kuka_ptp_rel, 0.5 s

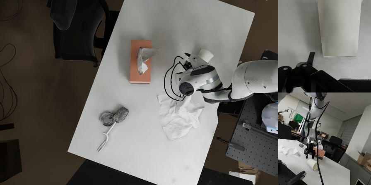R joints -6 36 7 -122 -53 133 -32, 483 -98 58, -16 -55 -82, -97 22 4, 88. Camera 708 237 1269, 2 -5 -100, -91 -41 0

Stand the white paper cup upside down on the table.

PTP_REL {A1 -0.14, A2 -0.12, A3 -0.18, A4 -0.28, A5 0.00, A6 0.54, A7 0.13}
GRIP(88.0)
